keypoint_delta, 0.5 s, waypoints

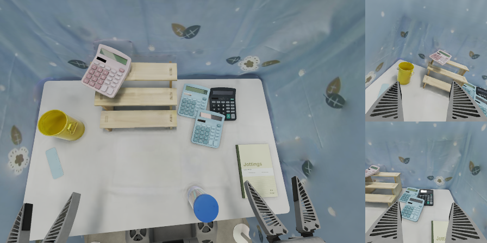R 259 408 -41, -7 39 92, 100 0 8, 119. L -266 407 -79, -9 39 92, 93 -29 21, 119. Camera 663, 7 96 28, 100 -8 0

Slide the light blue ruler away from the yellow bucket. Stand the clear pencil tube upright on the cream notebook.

R474503454 L476518511504528484516481515
